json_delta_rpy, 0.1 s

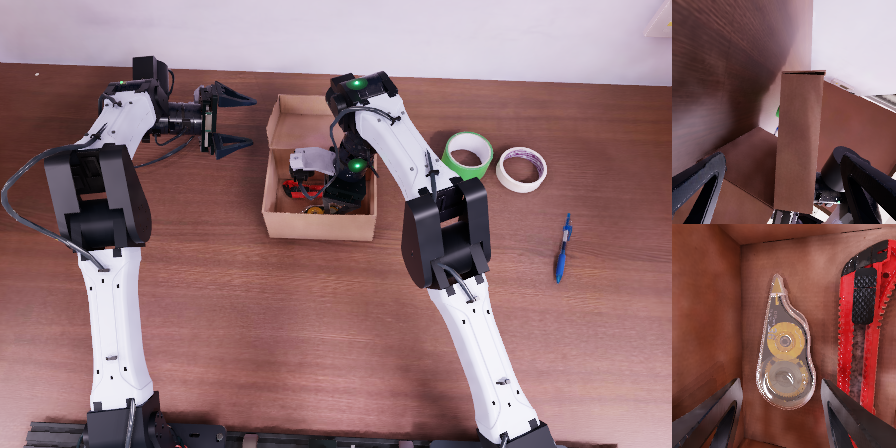R 416 17 44, -25 31 -92, 97 4 -25, 55. L 560 182 85, 24 -92 -30, 45 -17 88, 79. Camera -4 -18 802, 45 3 -89, 5 -100 0

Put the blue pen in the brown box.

{"right": {"position": {"x": 0.3, "y": -1.3, "z": 11.7}, "rotation": {"roll": 0.0, "pitch": -1.4, "yaw": -0.2}, "grip": 0.58}, "left": {"grip": 0.86}}
